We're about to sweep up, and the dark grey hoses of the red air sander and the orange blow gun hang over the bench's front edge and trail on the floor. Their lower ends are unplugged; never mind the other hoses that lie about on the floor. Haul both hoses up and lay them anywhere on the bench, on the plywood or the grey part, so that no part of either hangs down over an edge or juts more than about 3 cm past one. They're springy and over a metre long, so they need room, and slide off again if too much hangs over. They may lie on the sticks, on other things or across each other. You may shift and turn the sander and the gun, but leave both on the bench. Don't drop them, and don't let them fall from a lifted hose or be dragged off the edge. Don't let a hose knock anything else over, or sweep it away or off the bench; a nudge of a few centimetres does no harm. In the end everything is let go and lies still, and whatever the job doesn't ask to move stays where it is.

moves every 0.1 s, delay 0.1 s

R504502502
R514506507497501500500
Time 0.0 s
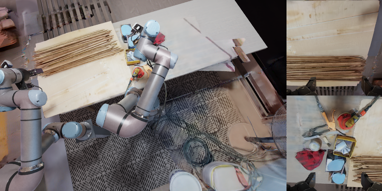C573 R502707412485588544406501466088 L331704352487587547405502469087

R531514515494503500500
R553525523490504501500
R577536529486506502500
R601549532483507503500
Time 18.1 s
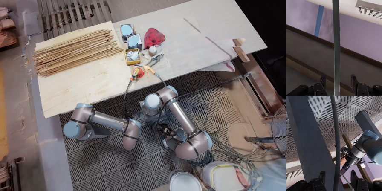C573 R536897284417530548444460428053 L457890338494461592403526504052

R498501502 L502499500
R498500502 L502499500
R499500501 L502499500
hold
hold
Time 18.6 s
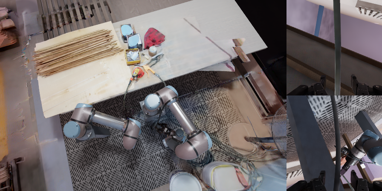C573 R535897285417529548444461427053 L457889339494461592403526504052

hold
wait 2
R500500500501500499460 L500500500500500500460
R500500500501500499460 L500500500500500500460
R500500500501500499460 L500500500500500500460
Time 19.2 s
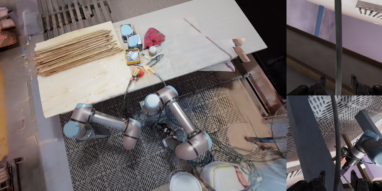C573 R535897285417529548444461427053 L457889339494461592404526504052

hold
R501500500500500500460 L500500500500500500460
R501500500500500500470 L500500500500500500471
R501500500499500500484 L500500500500500500486
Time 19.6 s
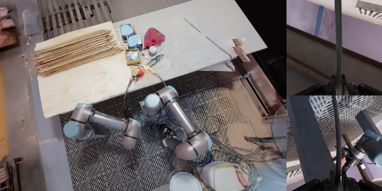C573 R535897285418529548444462427013 L457889339494461592404526504012

R501500499499500500488 L500500500500500500488
R500500499499500500489 L500500500500500500489
R500500499500500500490 L500500500500500500490
R500500500500500500490 L500500500500500500490
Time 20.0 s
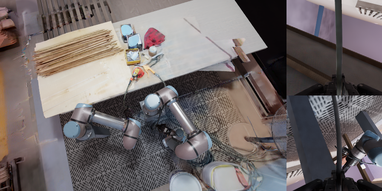C573 R535897285418530548443461427011 L457889339494461592404526504010

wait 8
R505500502501501498490 L498497495498498499490
R511499504501502495490 L497495490496495497490
R516499506502504493490 L496492485494493496490
R520498507502504492490 L496490482492491496490
R520498507502504492490 L496489482492491496490
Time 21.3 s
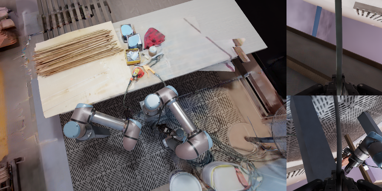C573 R538897286420532550441465428011 L457888336489464593404528499010

R521498508502504491490 L495489481491491496490
R522498508502504491490 L495488480491491496490
R522498508502504490490 L495488480491491496490
R523497508502505490490 L495488479491490496490
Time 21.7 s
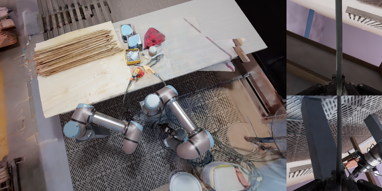C573 R543897287424537553436470429011 L456885332480471594406531490010

R521497508502504491490 L495489480492491496490
R521497508502504491490 L495489480491491496490
R521498508502504491490 L495489480491491496490
R522498508502504490490 L495488480491490496490
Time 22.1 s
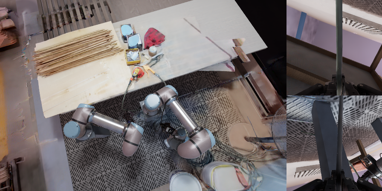C573 R548896289429542557431477431011 L454882327472479594408533480010

R523498508503505490490 L495488479491490496490
R522498508502504491490 L495489481492491496490
R522497508502504491490 L495489480491491496490
R522497508502504491490 L495489480491491496490
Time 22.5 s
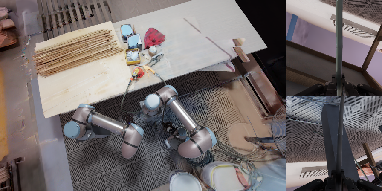C573 R553896291435546560427484433011 L453879322464487592411535470010

R522497508502504490490 L495488479491490496490
R522497508503505490490 L495488479491490496490
R521498508503504491490 L495489480492491496490
R521498508503504491490 L495489480491491496490
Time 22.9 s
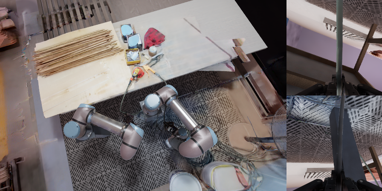C573 R559895293441550563424491436011 L452877318456495590415535461010

R522497508502504491490 L495489480491491496490
R522497508502504490490 L495488480491490496490
R523497508502504490490 L495488479491490495490
R521497508502504491490 L495489480492491496490
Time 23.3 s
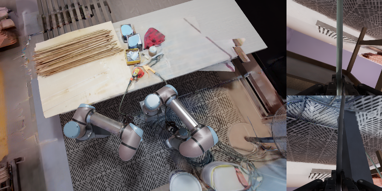C573 R564894295447553566421498438011 L451874313449503586420535452010

R522497508502504491490 L495489480492491496490
R522496508502504491490 L495488480491491496490
R522496508502504491490 L495488479491490496490
R523496508502504490490 L495488479491490496490
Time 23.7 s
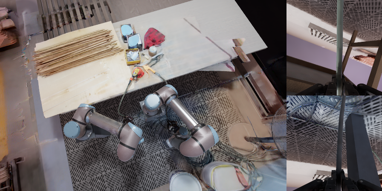C573 R569894297453556569419505441011 L450871308443511581425534443010

R521496507502503491490 L495489480491491496490
R521495507502503491490 L495489480491491496490
R521495507502503491490 L495488480491491496490
R522494507502502491490 L495488480491490495490
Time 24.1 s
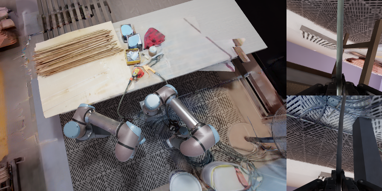C573 R574893298460558571419513443011 L449868303437519576431532435010

R522494507502502491490 L495488479491490495490
R521494507501502492490 L495488480492491496490
R521493507501501492490 L495488480491491496490
R521492506501501492490 L495488480491491496490
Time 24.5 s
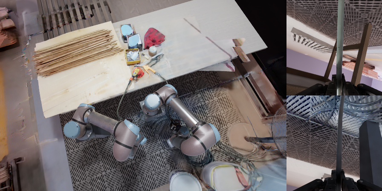C573 R579891300465560572419519445011 L447865298432527569438529427010

R521491506501501492490 L495487480491491496490
R521490506501500492490 L495487480491490496490
R520490506501500492490 L495488481491491496490
R520489505500499493490 L495487481491491496490
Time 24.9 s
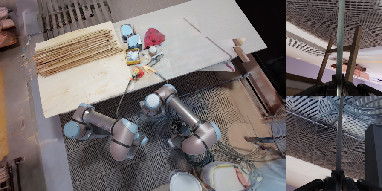C573 R584889301469561573420525445011 L446862294428534561445526421010

R519488505500499493490 L495486481490491495490
R519487505500498494490 L495485481490492495490
R519486504500498494490 L494485481490492495490
R519486504499498494490 L494485482490492496490
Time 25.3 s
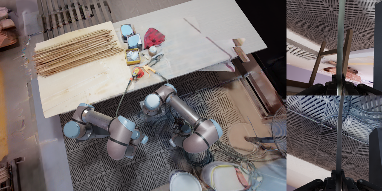C573 R589887302472563573422529445011 L445859289426541553451521415010

R518485504499497494490 L494484484490493496490
R517485504499496494490 L494482485490494496490
R517484503499496494490 L494481486490494495490
R517483503499495495490 L494480487489495495490
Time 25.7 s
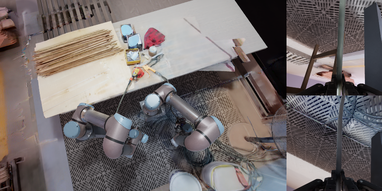C573 R593883303473565571425533442011 L444855285424548545457515411010

R517483503498495495490 L494480487489495495490
R514486503499496496490 L495483489491496496490
R514485503498496496490 L495483491491497496490
R513485502498496496490 L495482493491498496490
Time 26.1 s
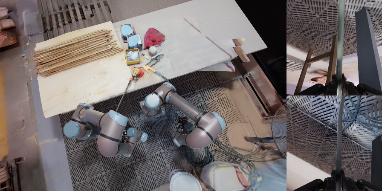C573 R597879304473567570429535439011 L442850283425554538461510408010

R514483502498495496490 L495480494491498496490
R514482502498495496490 L495478495490499496490
R515481502498494496490 L494478495490499495490
R515481502498494496490 L494477495490499495490
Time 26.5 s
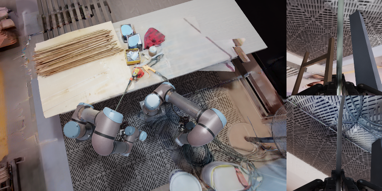C573 R600876304473569567433536436011 L441846281426559532462504407010

R514481502498494497490 L494477496490500495490
R514481502497494497490 L494477497490501495490
R514481502497494497490 L494477498490501495490
R514481501497493497490 L494477499490502496490
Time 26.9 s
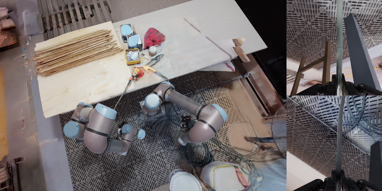C573 R604871304471571564437537432011 L440840280429565527462498407010

R514481501497493497490 L494477499490502496490
R514481501497493497490 L494476499490502496490
R512484500497494497490 L495480500492501496490
R512483500497494497490 L495480500492501496490
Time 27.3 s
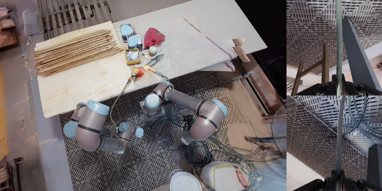C573 R607867305469573561442536427011 L439834280432569523461491408010

R512483500497494497490 L495480501492502496490
R512482500497494497490 L495479501492502496490
R513481500497494497490 L495478501491502495490
R513481500497493497490 L495477501491502495490
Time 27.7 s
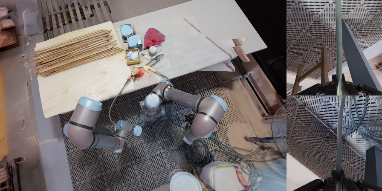C573 R610863305468575558446536424011 L438830280434573519459487410010

R513480500497493497490 L494477501491502495490
R512483500498494497490 L495480501492502496490
R512483500497494497490 L495480501492503496490
R512483500497494497490 L495479501492503496490
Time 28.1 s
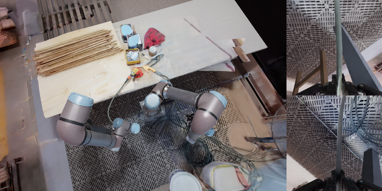C573 R613858305467577554451536420011 L437824281438577514457482412010

R513482501497493497490 L494478501492503496490
R513481501497493497490 L494477501492503496490
R513480501497493497490 L494477502491503496490
R513480500497493497490 L494477502491503496490
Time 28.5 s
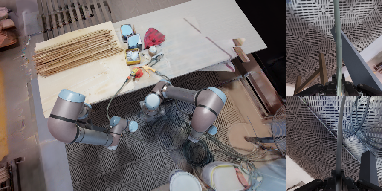C573 R616854305466579551457535417011 L436819281441580511454478414010

R512482500497494498490 L495480502492502496490
R512482500497494498490 L495479501492502496490
R512482500497494497490 L495479501492502496490
R513482500497494497490 L494478501492502496490
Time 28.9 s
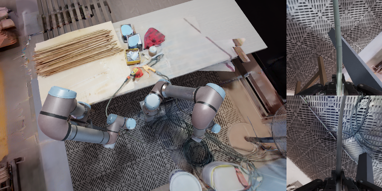C573 R619850305465581547462533414011 L434814281444582506452473417010

R513481500497493497490 L494477501492503496490
R513481500497493497490 L494477502491503495490
R513480500497493497490 L494477502491503495490
R512482500497494497490 L495480501492503496490
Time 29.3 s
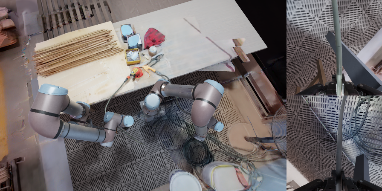C573 R622845305465583543468532411011 L433808282447585501449469420010

R512482500497494497490 L495480501492503496490
R512482500497494497490 L495479501492502496490
R513481500497493497490 L494478501492502496490
R513481500497493497490 L494477502492502496490
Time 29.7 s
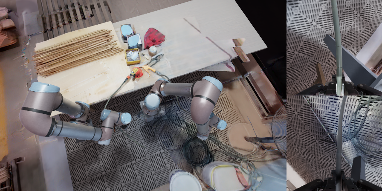C573 R625841305465585539473531409011 L432803282450587497446466423010

R513480501497493497490 L494477502491503496490
R514480501497493497490 L494477502491503496490
R512482501497494497490 L495479501492503496490
R512482500497494497490 L496479501492503496490
